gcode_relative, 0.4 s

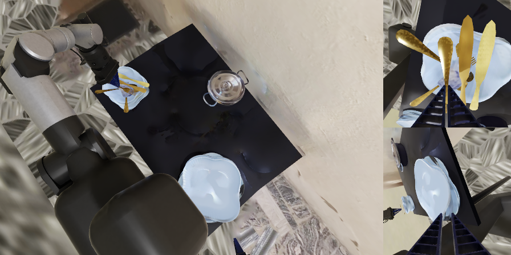R 172 -269 130, 36 66 -65, -31 -58 -76, 18. L 185 536 125, -3 -25 -97, 89 44 -14, 6. Camera 164 -13 1098, 15 19 -97, 78 -62 0

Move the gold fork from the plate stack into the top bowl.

T1 G91 G1 X0.0 Y0.0 Z0.0 A0.0 B0.0 C0.0 S18.4
T2 G91 G1 X-0.8 Y-0.3 Z-10.8 A0.0 B0.0 C0.1 S0.0
